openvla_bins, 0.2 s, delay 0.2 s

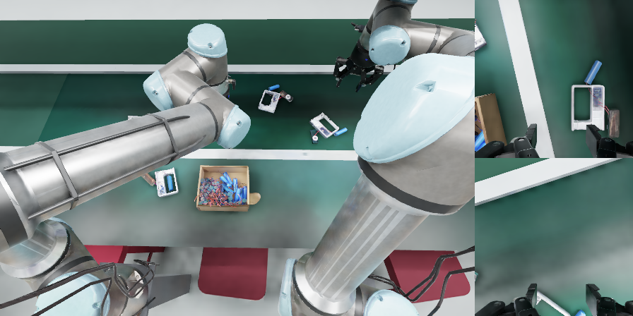R 373 -244 820, 2 42 91, 94 29 -16, 60. L -56 -107 767, 2 42 91, 25 -88 40, 60. Camera 766, -2 -42 -91

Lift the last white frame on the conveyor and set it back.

128 128 128 128 128 128 174 128 128 128 128 128 128 175
